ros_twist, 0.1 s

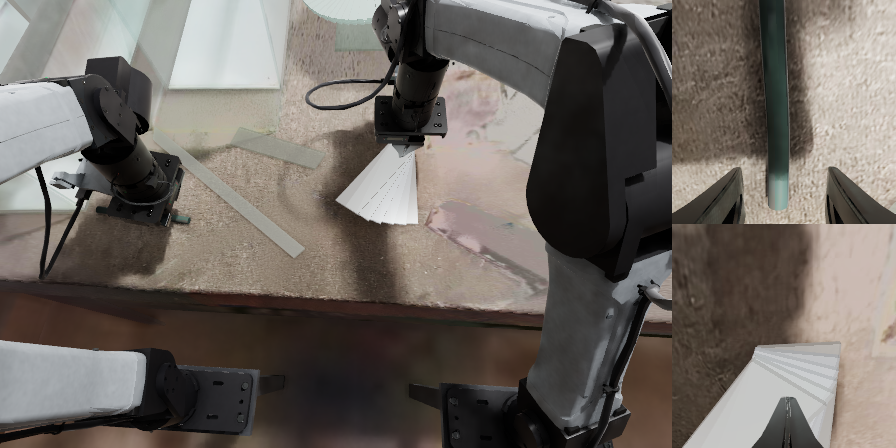R 393 -71 33, 1 0 -100, 1 -100 0, 0. L 263 299 36, 4 17 -98, 100 -8 3, 41. Camera 46 4 525, 39 5 -92, 6 -100 -3

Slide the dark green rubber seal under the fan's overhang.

right_twist: {linear: {x: 0.000, y: 0.000, z: 0.000}, angular: {x: 0.00, y: 0.00, z: 0.00}}
right_gripper: {position: 0.000}
left_twist: {linear: {x: 0.003, y: 0.002, z: -0.032}, angular: {x: 0.01, y: -0.03, z: -0.01}}
left_gripper: {position: 0.040}
